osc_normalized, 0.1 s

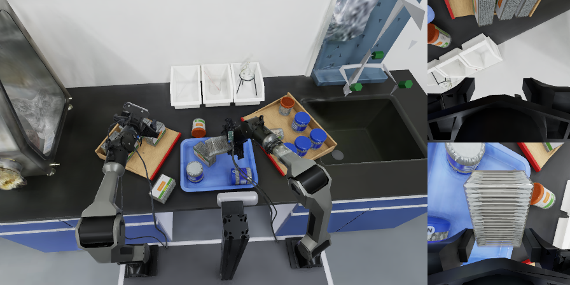R 401 -40 156, 32 32 -89, 88 25 40, 68. L 444 278 281, 87 -10 -47, 28 90 34, 73. Camera -174 33 1032, 55 -2 -83, -5 -100 -1

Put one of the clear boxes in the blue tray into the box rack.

[-0.001, 0.002, -0.001, -0.002, 0.005, 0.001, -0.21, -0.002, -0.001, -0.008, -0.003, 0.011, -0.006, -0.69]
